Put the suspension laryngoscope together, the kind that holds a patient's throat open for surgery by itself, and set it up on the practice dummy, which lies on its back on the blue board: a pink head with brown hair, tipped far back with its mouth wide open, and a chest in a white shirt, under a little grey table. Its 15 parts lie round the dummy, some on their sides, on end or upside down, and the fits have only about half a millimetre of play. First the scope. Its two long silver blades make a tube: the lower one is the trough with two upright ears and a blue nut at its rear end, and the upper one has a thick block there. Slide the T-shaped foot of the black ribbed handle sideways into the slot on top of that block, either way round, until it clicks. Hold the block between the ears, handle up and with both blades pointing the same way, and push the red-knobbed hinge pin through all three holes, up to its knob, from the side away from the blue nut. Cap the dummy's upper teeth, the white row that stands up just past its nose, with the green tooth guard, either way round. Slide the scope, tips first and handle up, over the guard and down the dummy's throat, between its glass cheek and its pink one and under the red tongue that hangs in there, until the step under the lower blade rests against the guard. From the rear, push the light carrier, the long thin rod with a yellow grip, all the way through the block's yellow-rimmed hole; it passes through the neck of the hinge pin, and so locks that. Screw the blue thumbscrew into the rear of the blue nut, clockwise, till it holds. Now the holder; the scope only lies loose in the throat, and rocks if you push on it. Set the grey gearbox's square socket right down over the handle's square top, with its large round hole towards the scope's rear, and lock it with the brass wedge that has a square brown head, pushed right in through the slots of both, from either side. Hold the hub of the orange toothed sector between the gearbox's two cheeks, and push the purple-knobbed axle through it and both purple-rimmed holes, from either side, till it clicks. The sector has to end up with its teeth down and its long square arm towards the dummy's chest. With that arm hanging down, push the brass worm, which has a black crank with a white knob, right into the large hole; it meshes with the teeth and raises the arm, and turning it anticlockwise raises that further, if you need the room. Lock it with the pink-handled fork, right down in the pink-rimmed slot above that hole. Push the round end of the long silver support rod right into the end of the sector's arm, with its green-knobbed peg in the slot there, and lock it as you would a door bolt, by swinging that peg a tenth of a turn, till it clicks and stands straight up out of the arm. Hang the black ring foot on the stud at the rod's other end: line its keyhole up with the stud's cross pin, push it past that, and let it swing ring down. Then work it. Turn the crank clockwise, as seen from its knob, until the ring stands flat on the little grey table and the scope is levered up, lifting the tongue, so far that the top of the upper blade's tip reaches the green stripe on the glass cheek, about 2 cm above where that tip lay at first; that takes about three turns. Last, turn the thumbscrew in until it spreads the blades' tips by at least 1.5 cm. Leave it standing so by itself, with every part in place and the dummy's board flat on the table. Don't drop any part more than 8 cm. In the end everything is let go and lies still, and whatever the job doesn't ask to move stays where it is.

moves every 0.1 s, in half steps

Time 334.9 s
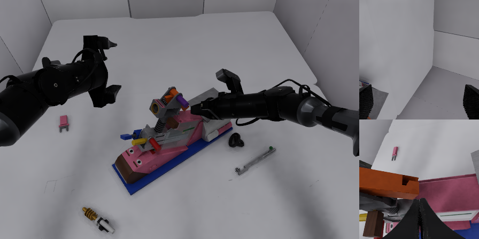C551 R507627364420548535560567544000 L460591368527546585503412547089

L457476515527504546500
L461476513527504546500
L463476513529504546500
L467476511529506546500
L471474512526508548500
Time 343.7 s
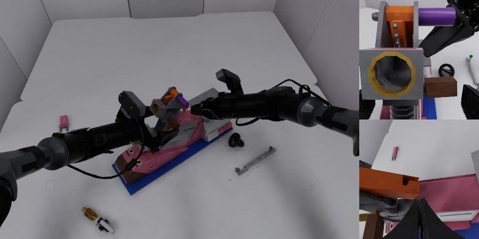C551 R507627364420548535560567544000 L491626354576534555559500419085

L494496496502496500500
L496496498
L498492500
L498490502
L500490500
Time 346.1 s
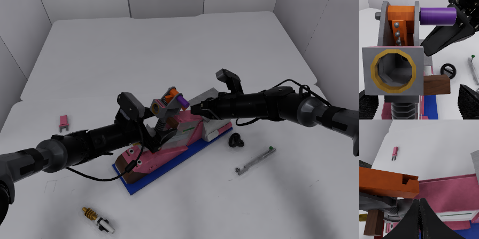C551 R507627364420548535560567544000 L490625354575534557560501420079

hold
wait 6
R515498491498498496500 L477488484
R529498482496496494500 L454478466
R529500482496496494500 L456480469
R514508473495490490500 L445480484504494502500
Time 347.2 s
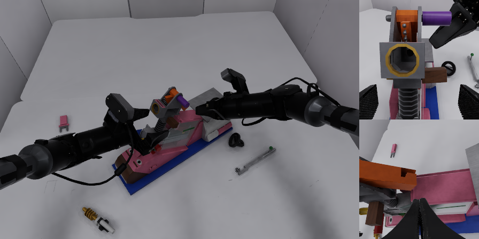C551 R511626363421551534561566544000 L484622350574534559562502421079

R499516464495484486500 L434478497504486506500
R493518461493482485500 L436480501506484506500
R485514459495480484500 L427476514505476508500
R479510456495476482500 L424478522507472511500
R479502464499478484500 L430480525507472509500
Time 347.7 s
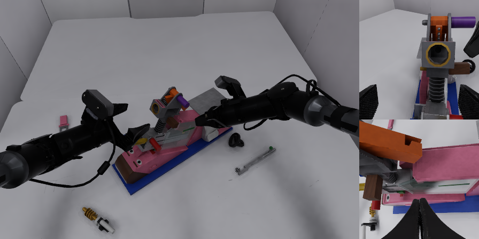C551 R510629355423560521562562549000 L471617352563534570572508431079

R477498466499478484500 L426476526507470509500
R475496466501478482500 L420472524507468511500
R476496468501482484500 L426476520505470508500
R472494468501482482538 L424476518505470508500
R470492468504480480538 L419474516505468508500
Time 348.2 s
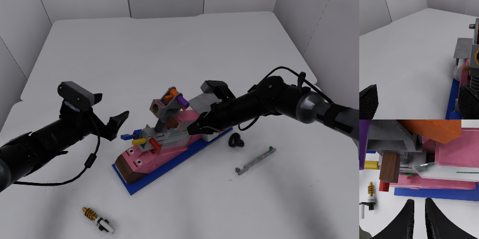C551 R505629348428568511561555557021 L457611356546533582583516447079

R474490472503482482527 L425476512503470508500
R472490470504482480508 L421474508503468508500
R468488469506482478500 L415474503501468508500
R468488471506484480500 L422476502502470506500
R464486469506486480500 L418478496502468506500
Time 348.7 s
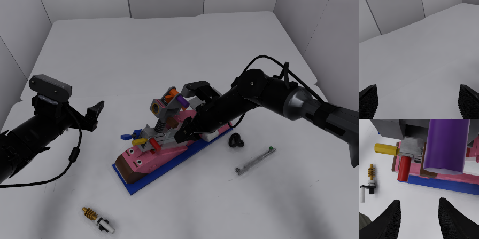C551 R500626342435576504559547566038 L443606357527533590591521465079

R460486467508486479500 L416474492502466506500
R462486471508488481500 L421476490500470506500
R454486466510488479500 L419478486498468506500
R449488462510488479500 L417478480498466504500
R449490464510490481500 L423478480498470504500
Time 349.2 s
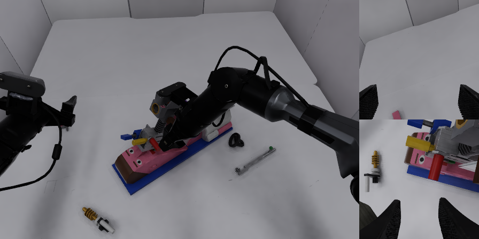C551 R490622333447585502556534576038 L426600354504534594596525487079

R447492460509494483500 L422478472498468502500
R443494459509496483500 L420480466496468502500
R447496462509496485500 L427482464496470502500
R445502458509498485500 L429486458494468500500
R445506456509498487500 L428488450492466497500
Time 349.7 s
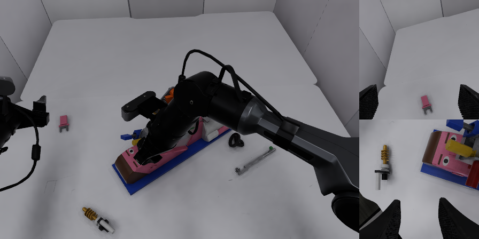C551 R479620323456590504555523580038 L412596347483536592596527507079

R447508458509500487500 L434488451492468495500
R449516456507500488500 L436492445492468495500
R449522454507500488500 L437494439490468495500
R453524456507502488500 L443496439490472495500
R455532456505502488500 L449498432488472493500
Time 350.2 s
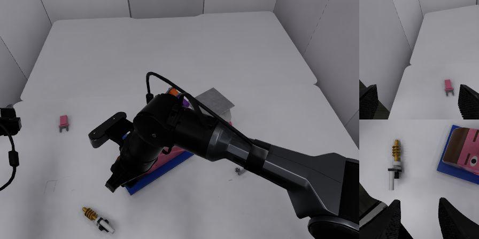C551 R470622313463593506555516582038 L401593337466540585594524525079

R457538455505502488500 L456500426489472491500
R459540459505502490500 L460502427489472489500
R463546459505502488500 L468506421487474487500
R465552461507502488500 L476510416487474485500
R469554463507502488500 L482512416487476485500
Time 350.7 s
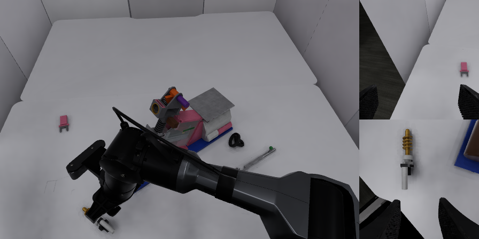C551 R463630303471595508556510582038 L394593321455549575589519541079

R475558466505502488500 L492514417487478483500
R476560470505502490500 L502516416485482481500
R480560474505502490500 L508518418485484481500
R483544485504502494500 L506514442489488485500
R483538493506502496500 L512514455493492487500
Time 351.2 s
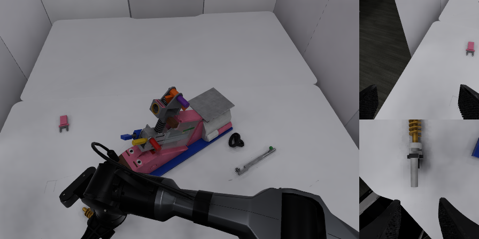C551 R461643296480598509557504582038 L395595304453561564585511551079

R484534499506502498500 L515512461495494490500
R482532501 L517510463495496490500
R482528503 L514510469495496492500
R482526503 L510508475495498492500
R486524501 L508508479494498494500
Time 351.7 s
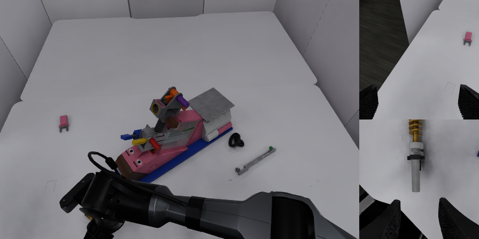C551 R460647295481598510557502582038 L398597297457566561584506553079

R488526499504500500500 L505506482496498496500
R490526499 L505504484496498496500
R488524499 L505504484
R488522501 L505504484496498496500
R488516501 L503502488
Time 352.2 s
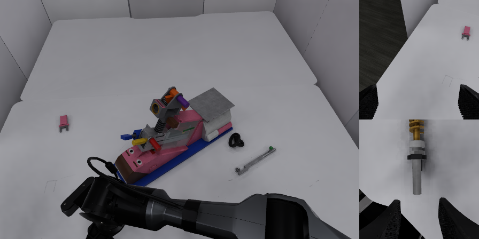C551 R460650295483598510557502582038 L400598294458568560584504554079

R490512501 L498502494
R490512501 L496500498
R492512501 L496500500
R492510501 L496500500
R492510501 L494500500
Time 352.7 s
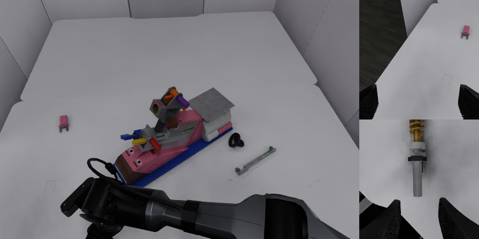C551 R459651295482598510557502582038 L401598294459568560584504554079

R494508502 L494500498
R496506500 L496500500
hold
hold
hold
R496516502
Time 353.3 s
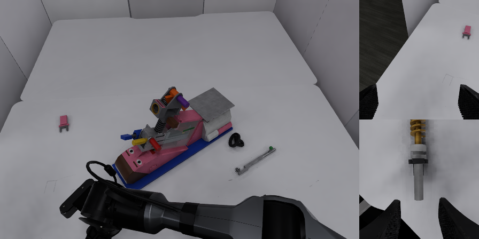C551 R458652295481598512557501582038 L400598293458568560584504554079

R494528504
R494534504500502498500
R496526504
R496518504
R494512506
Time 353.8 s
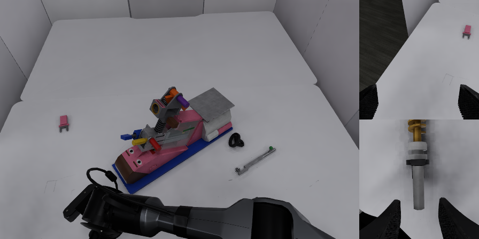C551 R458659295484598512558500582038 L400598293458569559584504554079

R492510505
R492510505
R492512505
R493512508
R493508508
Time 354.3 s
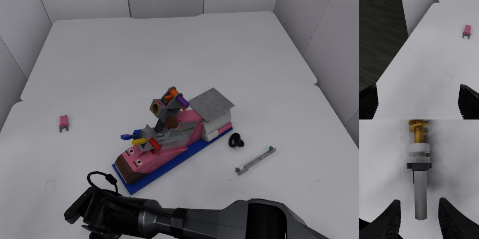C551 R457662295484598512558500582038 L400598293458569559584504554079

R493500508
R493494508
R493492508502500504462
R493492508502500504462
R496492506502500502477
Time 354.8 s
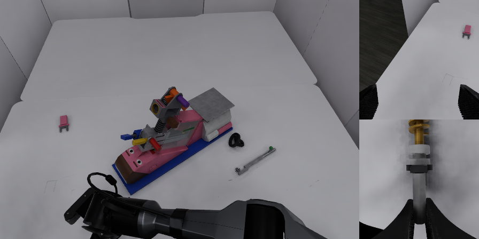C551 R457663295483598512558500582010 L400598293458569559584504554079

R498492506500500502491
R498494504500500502491
R500496502500500500491
R500496500
R500496500
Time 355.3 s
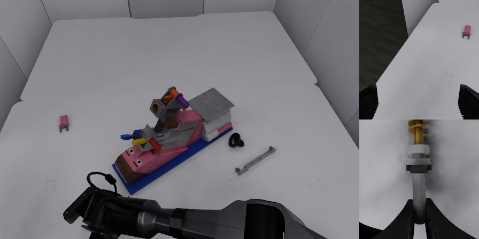C551 R456662296482598512558500582010 L400598294458569560584504554079

hold
hold
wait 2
R504470498498502500491
R506440496496504500491
R508414497496506502491
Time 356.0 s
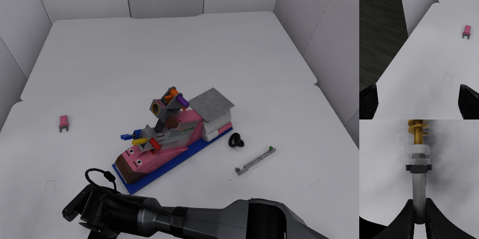C551 R457658296484598512558500581010 L400598294458569560584504554079

R508400495493512510491 L509496517502508500500
R508400495491516515491 L515494533506516502500
R508404495489520517491 L521490546508522503500
R508438495491516511491 L513492535506516502500
R515444491489516511491 L523494540508520501500
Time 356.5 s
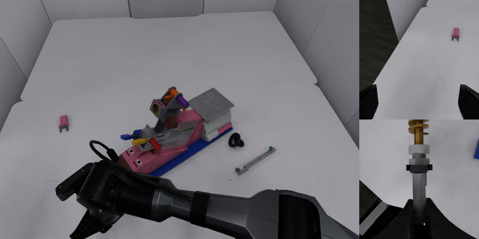C551 R458639296476597510566509575010 L403597299464567565589504546079

R519436491485518513491 L532496549510524501500
R521426492483522517491 L540496557510530501500
R527420492481524519491 L545498562510532499500
R535420491481524519491 L551498562510532499500
R535430489481520517491 L550498558512530499500
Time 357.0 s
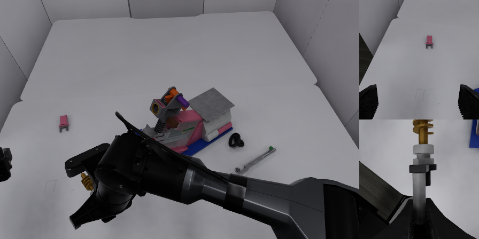C551 R463624295466594505574524563010 L411596311478563574596501527079

R537434489479520516491 L554496556514530499460
R541436489477522516491 L560496559514532499460
R539446491477520514491 L556500550512530499470
R543454491477520512491 L560504549512528499489
R545460491475520512491 L566504549512528499500
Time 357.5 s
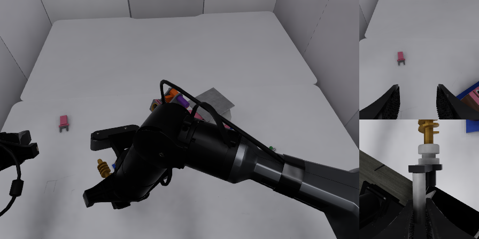C551 R471611295457590497579539547010 L423595322496556583600499506036

R545464491475520510491 L567506547512528499500
R544470495475520510491 L569506543512526499500
R544478495475520510491 L575508540512526499500
R546484498473520508491 L577504538512526497500
R542490503475520508491 L580508534512526499500
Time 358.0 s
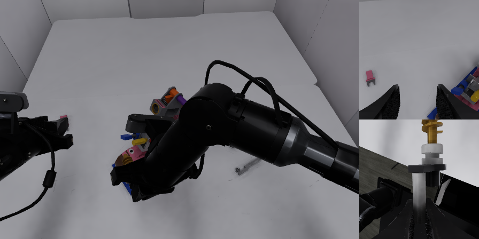C551 R481605295451587490582550528010 L439596331513550586599498486036

R535494509477522510491 L582510532512524499500
R533498513479524510491 L582510530512522499500
R519500508485518509491 L553510518508514499500
R517504515487518509491 L553512512508514501500
R518510521485522507491 L563516511510514501500
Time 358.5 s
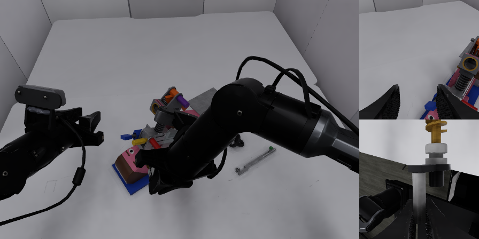C551 R488605298446583487583555510010 L454597337526543586596499471036

R524514526483526509491 L577520514510516503500
R516510521487520507491 L552516508506510502500
R516512523489520507491 L552518504506510502500
R518518529488524505491 L562522499508510505500
R523526536486528505491 L576528498508512507500
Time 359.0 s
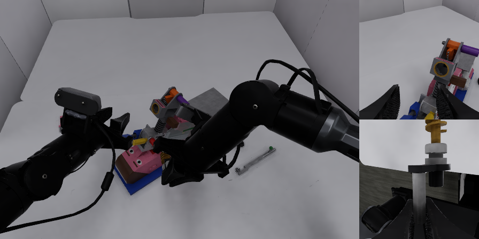C551 R493608304443581489582557493010 L469600338535539585592503461036

R516520527490520505491 L550524498506508506500
R516522529492522505491 L545526493503506508500
R519528536492524503491 L553532486503506510500
R525536542490528503491 L568540481505508514500
R520526532492522503491 L543532487503504510500
